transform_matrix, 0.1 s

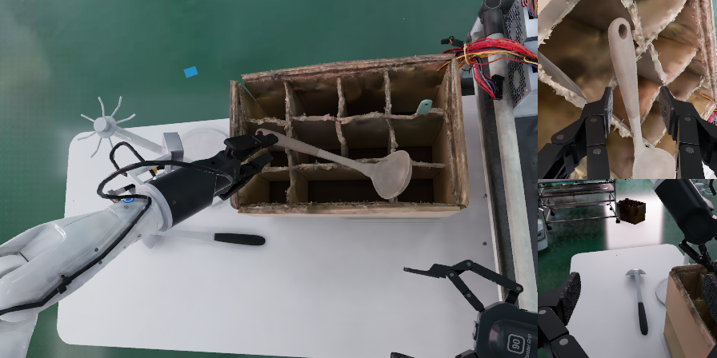R 352 -44 465, 15 98 -13, 99 -15 -2, 95. L 589 165 302, 51 -48 -72, 63 -37 69, 40. Camera 431 -19 983, 15 25 -96, 5 -97 -25
right matrix: 0.038 0.988 0.150 0.352 0.123 -0.153 0.980 -0.044 0.992 -0.019 -0.128 0.465; gripper: 0.095
left matrix: 0.589 0.626 0.510 0.589 0.800 -0.366 -0.475 0.165 -0.111 0.688 -0.717 0.302; gripper: 0.040

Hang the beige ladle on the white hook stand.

left matrix: 0.547 0.673 0.499 0.591 0.827 -0.342 -0.445 0.168 -0.129 0.656 -0.744 0.296; gripper: 0.039
